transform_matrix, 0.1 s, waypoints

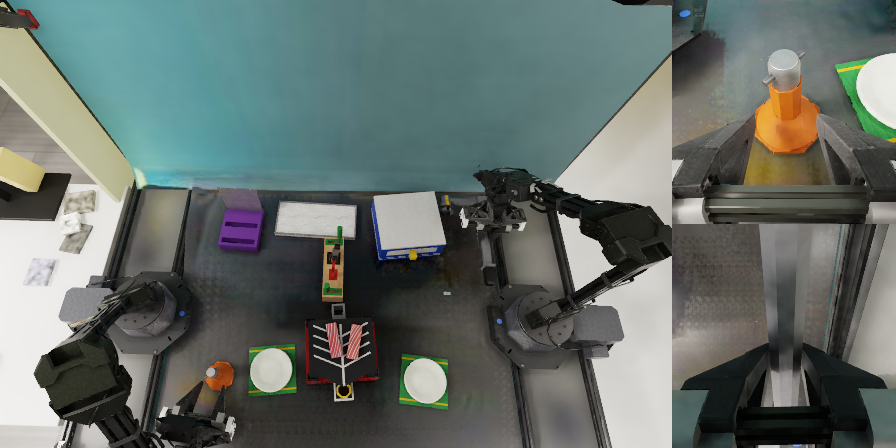R 223 -377 52, -26 1 -97, -2 -100 0, 19. L -175 284 54, 91 -9 -42, -10 -99 -1, 46. Camera -232 8 1034, 44 1 -90, 4 -100 1
right matrix: 0.966 -0.019 -0.256 0.223 -0.017 -1.000 0.008 -0.377 -0.256 -0.003 -0.967 0.052; gripper: 0.019
left matrix: 0.413 -0.101 0.905 -0.175 -0.047 -0.995 -0.090 0.284 0.910 -0.006 -0.415 0.054; gripper: 0.046

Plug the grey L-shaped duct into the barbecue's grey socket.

right matrix: 0.967 -0.019 -0.255 0.222 -0.018 -1.000 0.006 -0.378 -0.255 -0.001 -0.967 0.052; gripper: 0.000
left matrix: 0.415 -0.098 0.905 -0.174 -0.044 -0.995 -0.088 0.283 0.909 -0.003 -0.417 0.054
